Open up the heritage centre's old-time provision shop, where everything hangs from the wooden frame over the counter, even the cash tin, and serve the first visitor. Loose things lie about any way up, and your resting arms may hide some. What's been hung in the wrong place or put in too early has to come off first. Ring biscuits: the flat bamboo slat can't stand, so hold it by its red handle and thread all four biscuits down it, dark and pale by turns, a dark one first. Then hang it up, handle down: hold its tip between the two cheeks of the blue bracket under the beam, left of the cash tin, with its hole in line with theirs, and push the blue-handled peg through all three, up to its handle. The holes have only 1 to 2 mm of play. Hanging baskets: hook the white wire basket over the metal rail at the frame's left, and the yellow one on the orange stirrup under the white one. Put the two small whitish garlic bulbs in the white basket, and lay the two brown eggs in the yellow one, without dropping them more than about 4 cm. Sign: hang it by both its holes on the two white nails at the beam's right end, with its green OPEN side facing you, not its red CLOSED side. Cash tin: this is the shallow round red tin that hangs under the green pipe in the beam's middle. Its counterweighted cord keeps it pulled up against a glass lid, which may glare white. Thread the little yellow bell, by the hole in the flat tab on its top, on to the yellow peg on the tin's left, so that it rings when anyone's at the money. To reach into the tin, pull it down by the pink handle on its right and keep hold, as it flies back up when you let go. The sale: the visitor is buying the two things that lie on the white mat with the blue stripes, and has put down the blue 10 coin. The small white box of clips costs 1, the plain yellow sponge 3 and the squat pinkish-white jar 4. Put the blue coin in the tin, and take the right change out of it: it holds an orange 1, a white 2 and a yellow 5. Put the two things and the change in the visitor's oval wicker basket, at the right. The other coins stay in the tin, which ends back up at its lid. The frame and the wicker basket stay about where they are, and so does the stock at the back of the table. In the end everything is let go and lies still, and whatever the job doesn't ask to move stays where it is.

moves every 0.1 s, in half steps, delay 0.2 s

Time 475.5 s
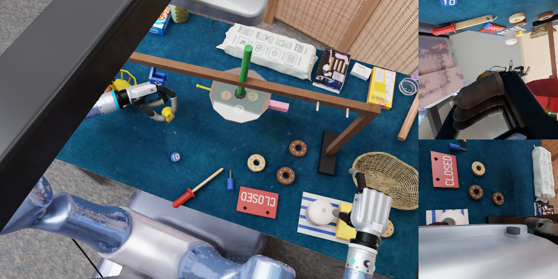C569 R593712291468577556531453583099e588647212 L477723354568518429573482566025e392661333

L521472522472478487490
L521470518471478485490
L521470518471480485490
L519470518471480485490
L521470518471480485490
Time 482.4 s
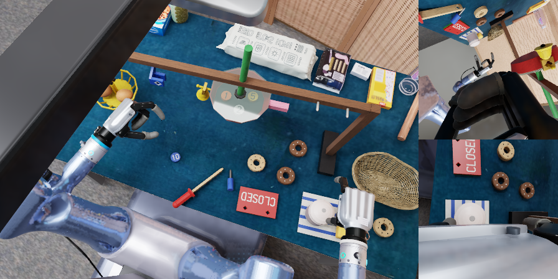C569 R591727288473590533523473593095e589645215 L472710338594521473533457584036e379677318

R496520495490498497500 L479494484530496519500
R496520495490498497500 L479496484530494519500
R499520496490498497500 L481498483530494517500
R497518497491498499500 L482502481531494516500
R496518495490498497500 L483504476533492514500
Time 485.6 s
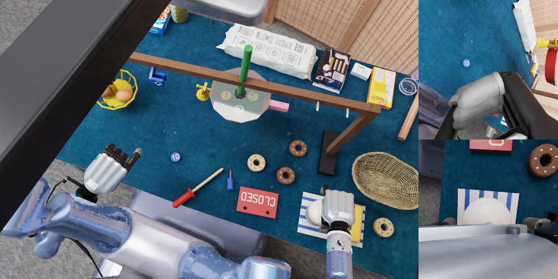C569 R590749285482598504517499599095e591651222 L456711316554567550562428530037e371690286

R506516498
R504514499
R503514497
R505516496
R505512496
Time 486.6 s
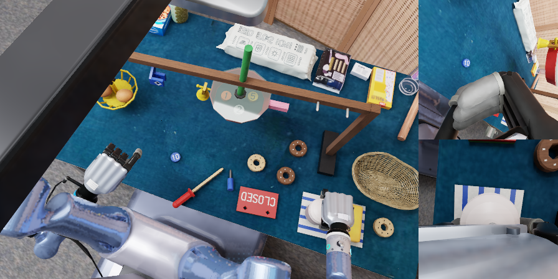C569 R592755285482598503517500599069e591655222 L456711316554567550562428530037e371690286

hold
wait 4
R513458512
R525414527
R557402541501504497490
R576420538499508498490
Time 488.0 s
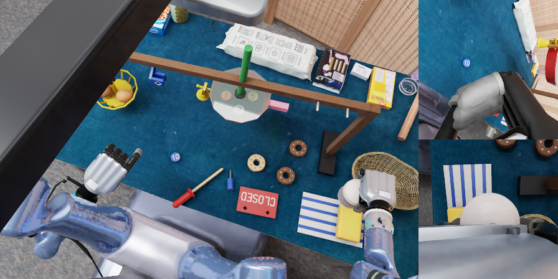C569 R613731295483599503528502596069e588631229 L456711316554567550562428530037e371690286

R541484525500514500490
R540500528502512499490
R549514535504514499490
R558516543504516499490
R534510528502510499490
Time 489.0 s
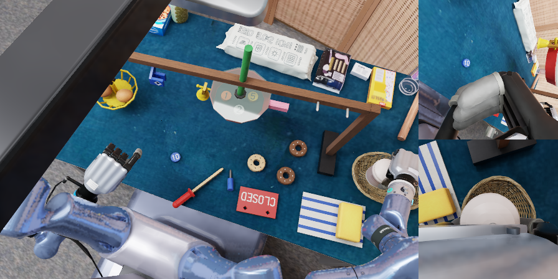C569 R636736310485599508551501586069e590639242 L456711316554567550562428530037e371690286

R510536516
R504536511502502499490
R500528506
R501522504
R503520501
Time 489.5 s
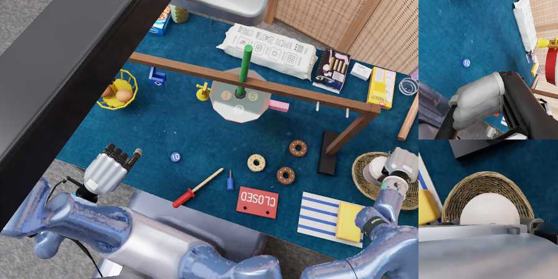C569 R639747314485598509555501584069e591651247 L456711316554567550562428530037e371690286

R503510501
R501508502
R501510502
R501512502
R501512502
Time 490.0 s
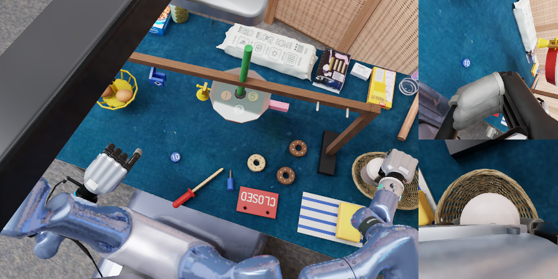C569 R639751315485598509555500584069e591655248 L456711316554567550562428530037e371690286

R501512502
R500508500
R500502500500500500522
R503498501502500499522
R503498501502500499516
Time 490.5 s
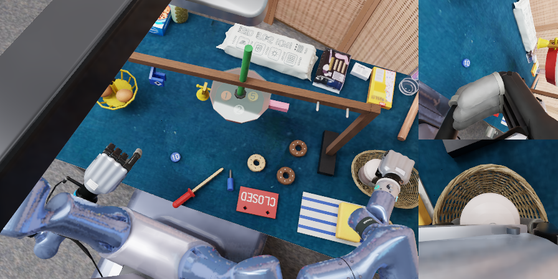C569 R638754315485598509555501583069e591658249 L456711316554567550562428530037e371690286

R501498502500500500505
hold
hold
hold
hold
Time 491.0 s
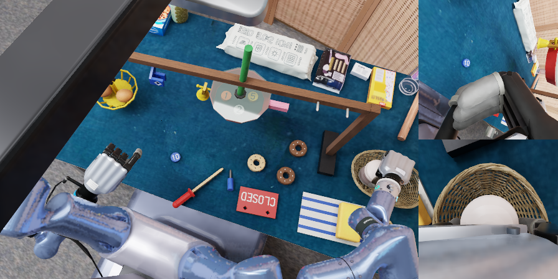C569 R638754315485598509555501583077e591658249 L456711316554567550562428530037e371690286

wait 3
R515464484502498499500
R531428468502496499500
R503434473504492499516
R452464490504486501516
R427478497503482503509
R461478497503490501500
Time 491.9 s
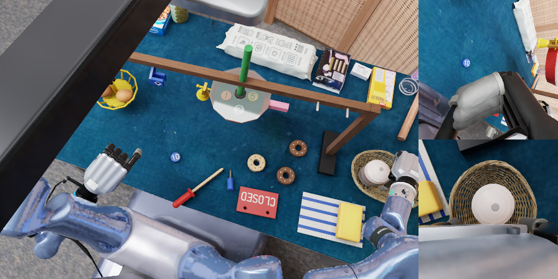C569 R639743311485598511551498586087e592648243 L456711316554567550562428530037e371690286

R458486496503490501500
R440492494503488503500
R430494494504484505500
R457494494503490503500
R456504490501492504500
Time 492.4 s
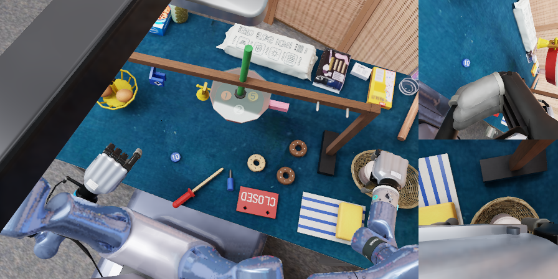C569 R623739310480597511540497592090e591643239 L456711316554567550562428530037e371690286

R443510489499492504500
R429516486500490506500
R454508491502492506500
R455514489499494504500
R442518487499496504500
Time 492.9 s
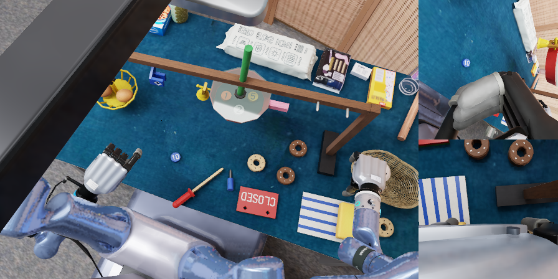C569 R609740308475596511532497595090e591643236 L456711316554567550562428530037e371690286

R428524484499496509500
R455516487500498506500
R455512487
R441514483501498502500
R427518482501498508500
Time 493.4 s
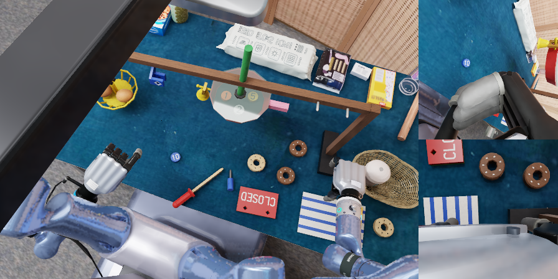C569 R596744305472595510528499596090e592646235 L456711316554567550562428530037e371690286

R457512486
R455510487
R441512483
R427516480499500504500
R455510487
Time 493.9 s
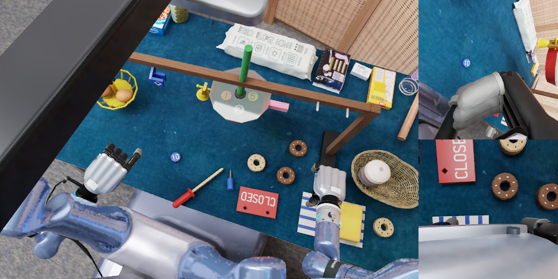C569 R581747302470595510526499596090e592653234 L456711316554567550562428530037e371690286

R455512487501500504500
R441516485501498502500
R430520483499496504500
R452512490
R462514490501498502500
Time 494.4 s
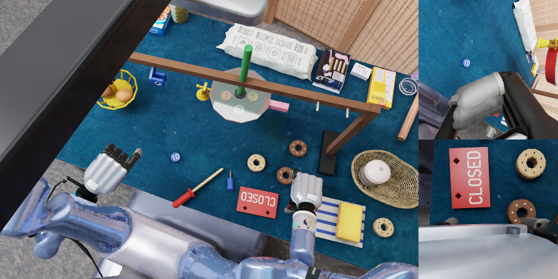C569 R566750298468594509524499597090e591664233 L456711316554567550562428530037e371690286

R465514491
R467516491498498501500
R475512494498498501500
R477510496
R481508494501498502500
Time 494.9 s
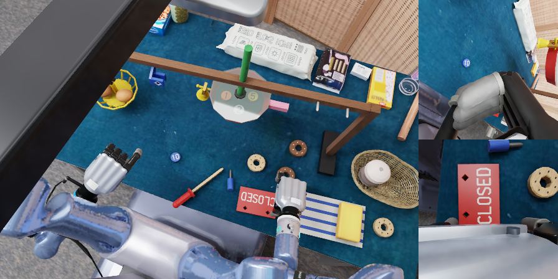C569 R557753296467594508522499598090e589673232 L456711316554567550562428530037e371690286

R483508495
R488508496
R486508497498498501500
R488508496
R490506497
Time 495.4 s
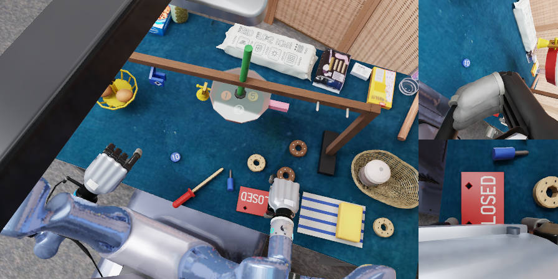C569 R553755296466594508521499598090e587677232 L456711316554567550562428530037e371690286

R495504498
hold
hold
hold
R492514496
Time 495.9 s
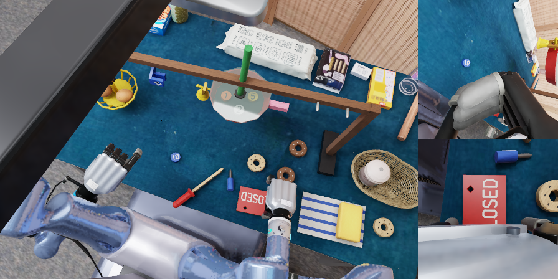C569 R551756295466594507520500598090e587678232 L456711316554567550562428530037e371690286

R486526497
R490520497
R493516498
R489518498
R487520498
R494510500
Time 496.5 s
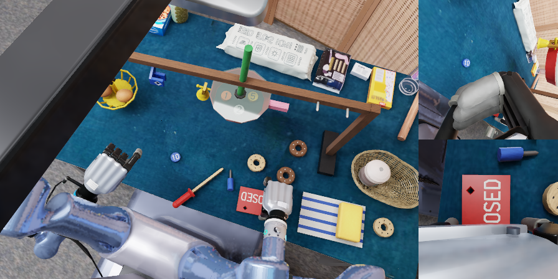C569 R549760295467594507520500598090e585682232 L456711316554567550562428530038e371690286

R496508499
R493512498
R492514496
R493512498
R493512498
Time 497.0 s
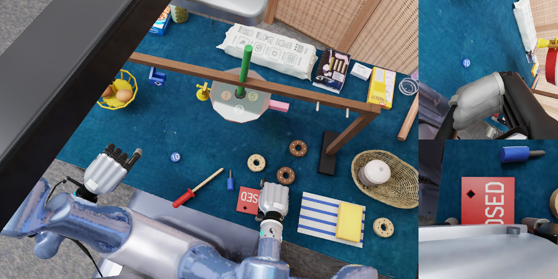C569 R547764294467594507520500598090e583686232 L456711316554567550562428530038e371690286

R496506499500500500460
R498502501500500500460
R497504499498500501460
R497502499500500500460
R497502499500500500460
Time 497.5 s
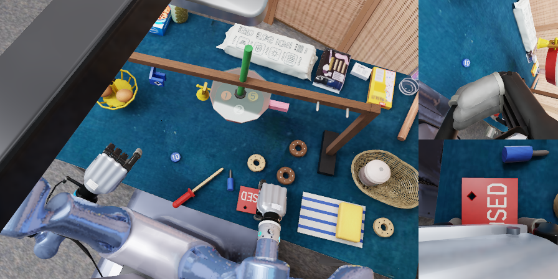C569 R546765294467594507520500598079e582687231 L456711316554567550562428530038e371690286

hold
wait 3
R494472500 L503504501500500500495
R489444500499498503490 L504506505500500500495
R489426506 L505506507
R498456505 L503504503
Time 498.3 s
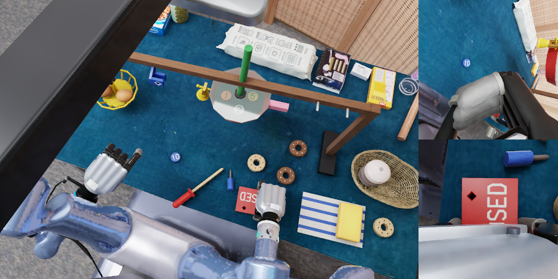C569 R544762294466594506519500598079e582687231 L456711316554568550562428530038e371690286

R472472506506494511490 L503504503
R449474506510486516490 L504506505
R443474506510482516490 L506506506
R445474512508484516490 L506506506
R441472519507484519490 L506506506
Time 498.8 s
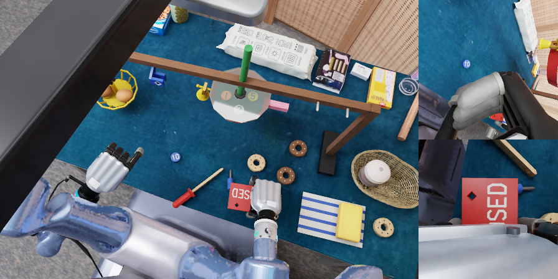C569 R537752295458591508513498599079e585683232 L457712317554568550562428530038e372691286

R444472521507486519490 L504506505
R452474530504488518490 L504506505
R452472543501490521490 L505506507
R450470550501492521490 L506506506
R473482531500496513490 L505504502
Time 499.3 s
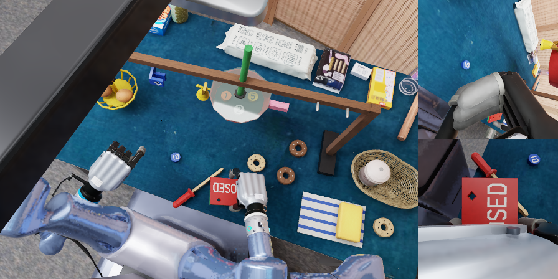C569 R522746300443582505502495600079e585681238 L458714318554568550562428530038e372692287

R468488529496496512490 L503504503
R454488538491492516490 L504506505
R442480547490490521490 L506506506
R441482536488488519490 L506506506
R438484529487488516490 L506506506
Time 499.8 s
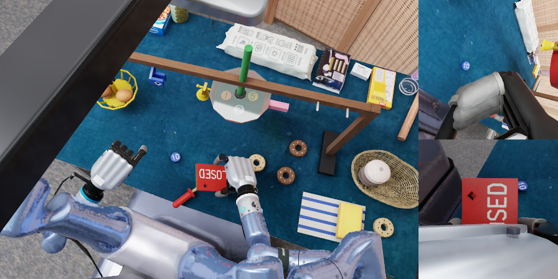C569 R511742309431572498496499600079e585678249 L458715319554568550562428530038e373692287

R437484525487488516490 L505506507
R434480524485490516490 L505506507
R434478522487490516490 L505506507
R437478521488490515490 L506506504
R458486513491494510490 L505504502
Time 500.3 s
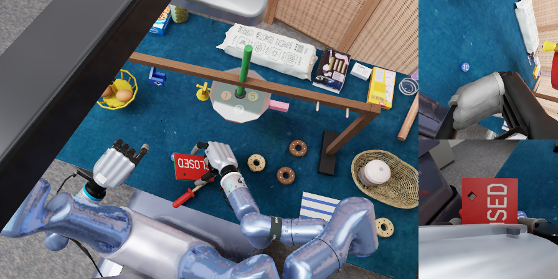C569 R495738316422560482486511598079e581672265 L459716321554568550562428530038e374693288

R469484514492496507490 L503504503
R469482515493498509490 L503504503
R472480517495498508490 L503502503
R477486513496500506490 L503502503
R483488511497500503490 L503502503
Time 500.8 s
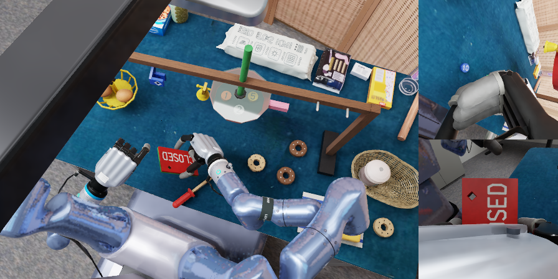C569 R485735320418551474480518596079e577668274 L460717321554568550562428530038e375694288

R484490508497500503490 L503502501
R486490507498500505490 L503502501
R488490507
R488490507497500503490 L503502501
R486490507 L503502501
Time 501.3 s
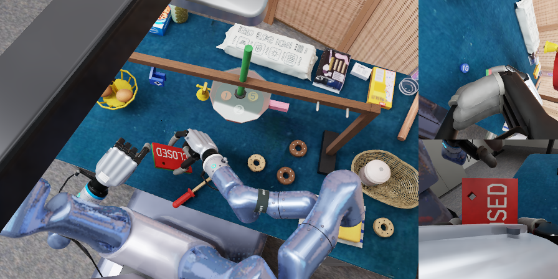C569 R481733322417547472479520596079e574666277 L460718322554568550562428530038e375694289

R492492507499500503490
R496494506
R499496503
R499496503
R499494503
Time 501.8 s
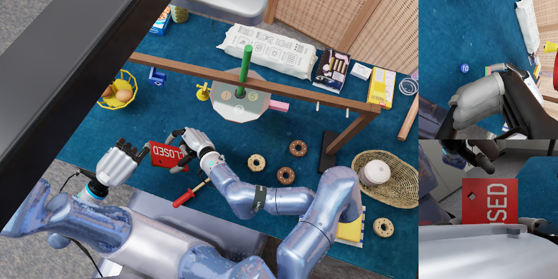C569 R479732322416545471479522595079e573665279 L460718322554568550562428530037e375694289

R499494503
R499496503
R499496503
R499496503
R499496503
R499496503
R501496502
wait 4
L513510502
L524518502498500501500
L526518501
L515510501
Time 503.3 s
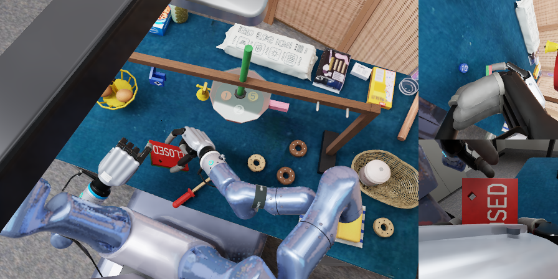C569 R479731323416545471479521595079e573665279 L462719322554568550562428531037e377696289

L511510500
L511512502
L511512502
L509510501
L509508501
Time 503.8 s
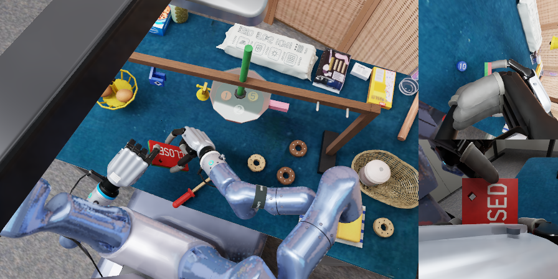C569 R479731323416545471479521595079e573665279 L466722322554568550562428531037e380699288

L509508501
L509508501
L504506501500500500464
L502502499500500500464
L500500500500500500495
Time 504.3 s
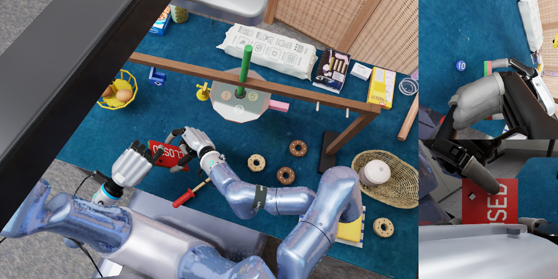C569 R479731323416545471479521595079e573665279 L468724323554568550562428531024e382701288

L500500500500500500495
L500500500500500500495
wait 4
R498500501500500500525
R500500500500500500525
R500500500500500500519
R500500500500500500505
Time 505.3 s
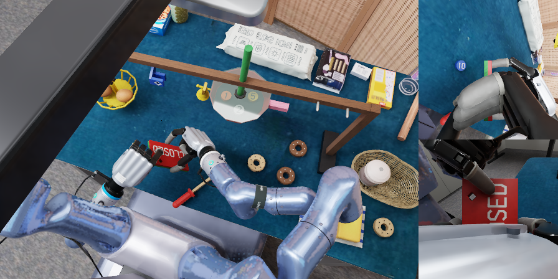C569 R479731323416545471479521595084e573665279 L469725323554568549562428531010e382701288

hold
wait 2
R517478505
R533452509504498499500
R542442515
R524466506
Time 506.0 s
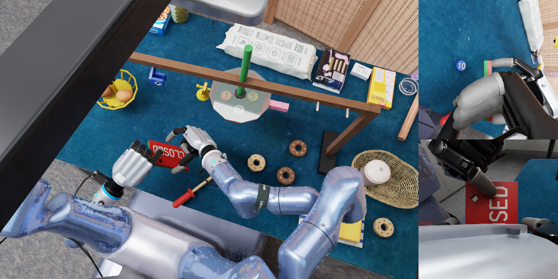C569 R481728323416545471479521595090e575663278 L469725323554568549562428531010e382700288

R520488497516498498500 L499502496486508497494
R523494487530496495500 L498504490474518493494
R529496487536496493500 L497506491470522494494
R527494488537496495500 L500506489470522494494
R529494485537498495500 L500506489470520494494
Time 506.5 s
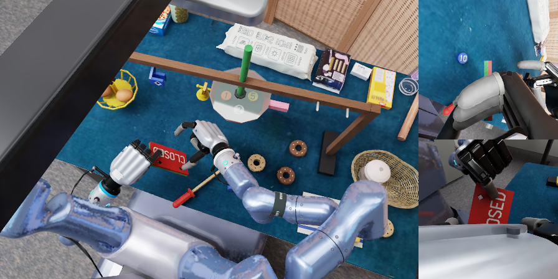C569 R489721324418552477476506597090e582661268 L468725322560571536563430534010e379697292

R528494483538498494500 L502506489469520496494
R529494481538498493500 L503506490467520497494
R530494478538500493500 L505504490466518495494
R533494475538502493500 L507506489467516497494
R535494472537504491500 L507506489465516498494
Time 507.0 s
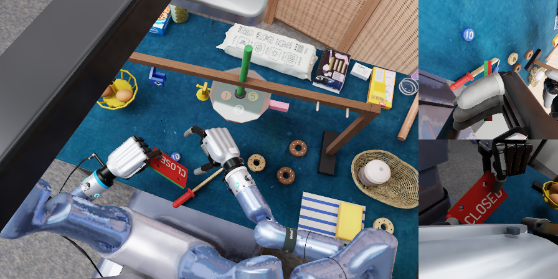C569 R496718320420560495475474593090e587674247 L469727319568573502566438542010e376688302

R541492466536508489500 L509506490465512498494
R543488459536510487500 L512506493466510500494
R544488452529514485500 L516506492464508500494
R547488449522518484500 L517504494467506502494
R535492462512514487500 L513502495477504500494
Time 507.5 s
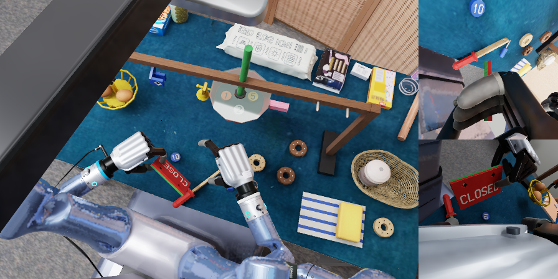C569 R506716311427565520477448582090e586679228 L472729316568567471570452553010e376681312

R532492459509516484500 L518502498476500498494
R539490450508520476500 L523506500468498499494
R526494465503514486500 L516502498478500499494
R519494472500512483500 L520500501479500501494
R526496465502516471500 L529506502467496502494
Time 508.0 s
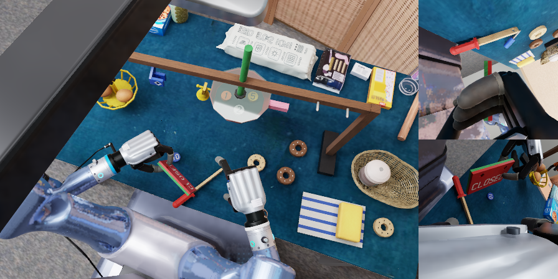C569 R516713301442573537479443579090e583676213 L476731315568558455570466562010e378677317

R526496467504516471500 L540504505463494498494
R525498474506516470500 L544504505463492498494
R521500482510514469500 L549506512463490497494
R517502489510514469500 L554506514462490495494
R516504498512512470500 L561508520466490495494
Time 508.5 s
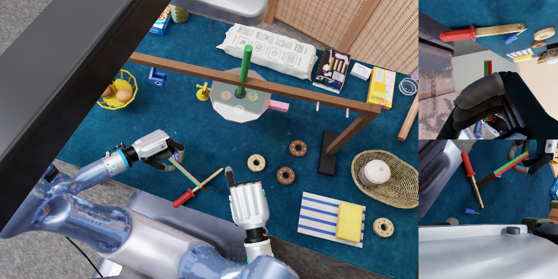C569 R522712294467582547476445580090e578673201 L483733317570544444567485572010e383677321

R514506503515510471500 L565510527468488495494
R510504503511506483500 L543504518481492494494
R506502506510506488500 L541506524485496495494
R512504509513508483500 L552514532478494493494
R512506509512508481500 L558514536480494492494
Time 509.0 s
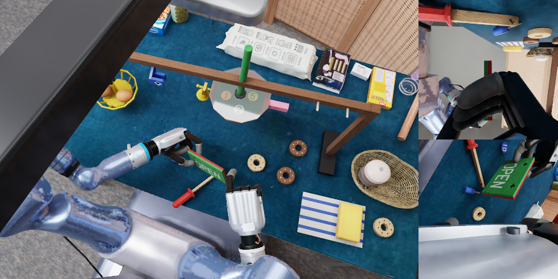C569 R526713293492582557470443576090e572677195 L497736321577524441560505580010e392681326

R511506513512508481500 L560514536482498492494
R512506515513510483500 L562514537484500491494
R512508515513510483500 L562514537486500490494
R508504510509506488500 L541510525490500495494
R509506512508508486500 L545502511487502494494
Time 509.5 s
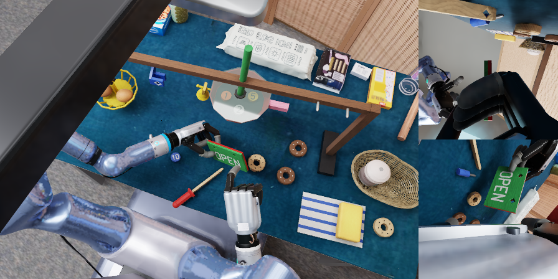C569 R529714296510575566465441572090e567685195 L511739329580506440558516580010e402683329

R514508516513512483500 L561496503479504490494
R515510518513512483500 L568496499481508490494
R516508520510512481500 L556486484479504490494
R516510522510514481500 L547480466476500494494
R516510520509514484500 L543474455476500494494
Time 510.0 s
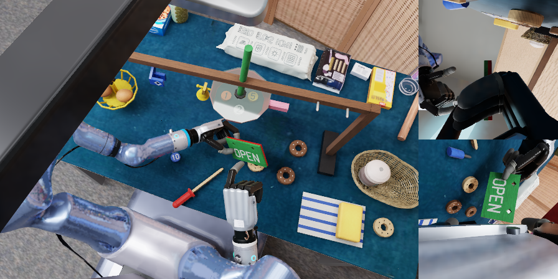C569 R533717300528564571462439570090e560693198 L527739331578489438562524574010e413686330

R509506512505508490500 L530480470487502494494
R507504508504506492500 L519484476490500497494
R508504510505508490500 L517486477489498498494
R508506510505508490500 L519482470488498496494
R507504508504506492500 L514484476489498498494
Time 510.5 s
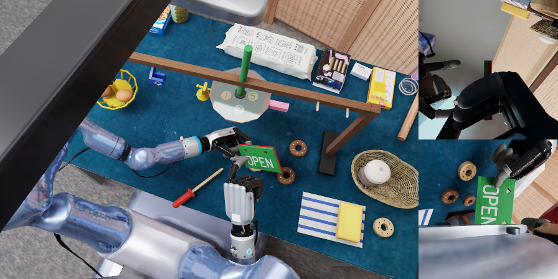C569 R536719303541556572461440570090e556699200 L535735323577477441563532570010e419687330

R505502507502504495500 L511486483491498499494e517492505
R505502507503504497500 L510488486495500498494
R504502505501502496500 L506494487496500499494
R502500506501502496500 L505496490496498499494
R501502504501502497500 L507494489495500498494
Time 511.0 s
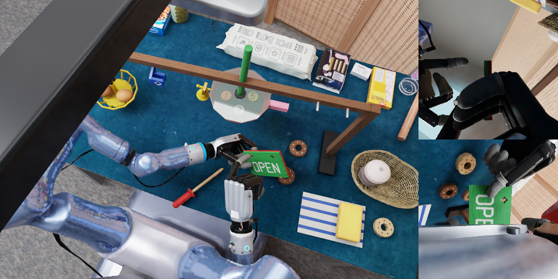C569 R537720305548552571461440570090e553702202 L538732318577471444563537568010e422687330

R501502504503502497500 L507494489
R503502503e505506513 L505494492496498499494e515492505
Re506504511 L503496497e513490506
hold
L498500505
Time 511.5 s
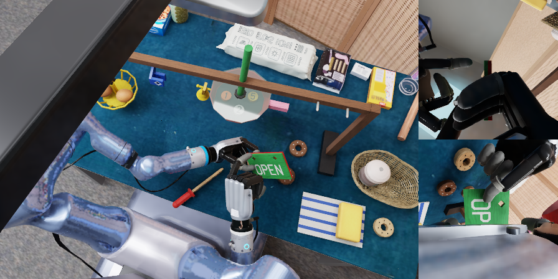C569 R538720306550550571460440570090e553703204 L540731315578468446563539567010e424687330

L499500504
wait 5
R514502508497500499500
R526504512
R530504512
R520504508
R515504507
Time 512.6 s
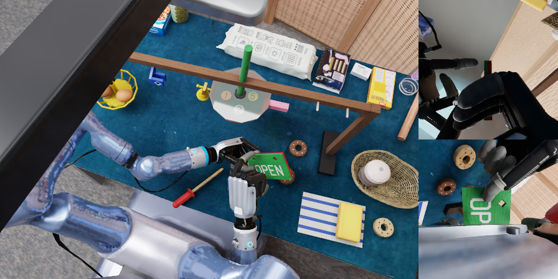C569 R541721308550551570460441570091e555702205 L540731315578468446563539567010e425686330

R515502507
R515502507
R515504507
R515504507e517496511
R515502507e519496512
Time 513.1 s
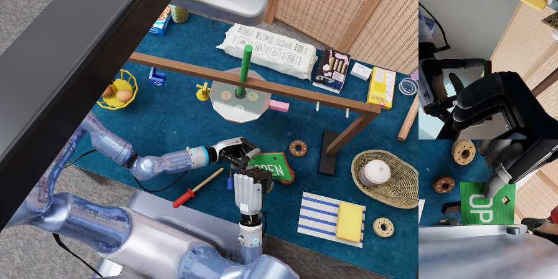C569 R544722310550551570460441570091e557702207 L540731315578468446563539567010e425686330

R510502505
R504502501498500501460
R502500499498500501460
R502500499500500500460
R502500499500500500460
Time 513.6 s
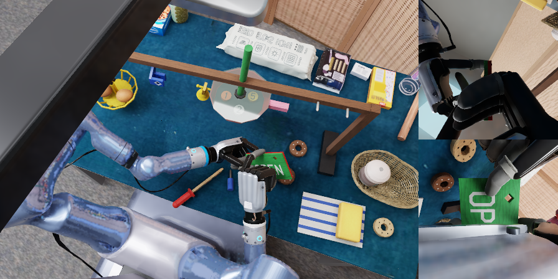C569 R547722311550551570460442571079e559702209 L540731315578468446563539567010e425686330

R500500500500500500460
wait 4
L499500498500502500534
L499500498500502500534
L500500500500500500519
L500500500500500500505
